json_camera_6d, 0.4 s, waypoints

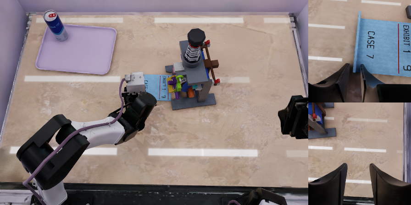R 342 24 654, -2 -54 84, 100 -5 0, 39. L -61 -22 963, -4 -61 79, 100 -7 -1, 18. Camera 907, -2 -37 -93
{"right": {"position": [0.342, 0.024, 0.654], "rotation": [-0.045, -0.839, -0.543, 0.999, -0.051, -0.004], "gripper": 0.039}, "left": {"position": [-0.061, -0.022, 0.963], "rotation": [-0.063, -0.787, -0.614, 0.997, -0.072, -0.010], "gripper": 0.018}}

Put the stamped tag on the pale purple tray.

{"right": {"position": [0.342, 0.024, 0.654], "rotation": [-0.045, -0.838, -0.544, 0.999, -0.051, -0.004], "gripper": 0.040}, "left": {"position": [-0.060, -0.030, 0.963], "rotation": [0.007, -0.804, -0.594, 0.999, 0.029, -0.028], "gripper": 0.018}}
